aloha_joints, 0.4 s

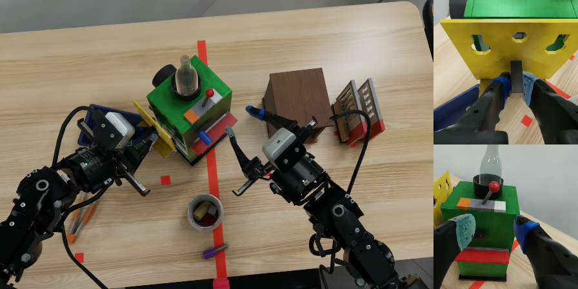R joints -3 31 -23 102 19 10 1, 340 -56 248, 80 59 -8, 59 -80 12, 38. L joints -25 -50 48 87 -47 -24 14, 351 95 178, 54 -68 -50, -78 -62 0, 10. Camera 149 0 813, 26 -3 -96, -10 -99 0
[-0.440, -0.873, 0.832, 1.518, -0.825, -0.413, 0.240, 0.10, -0.044, 0.545, -0.407, 1.786, 0.333, 0.169, 0.018, 0.40]

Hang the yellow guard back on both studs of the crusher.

[-0.440, -0.873, 0.832, 1.518, -0.825, -0.412, 0.241, 0.00, -0.014, 0.530, -0.381, 1.784, 0.454, 0.217, -0.036, 0.40]
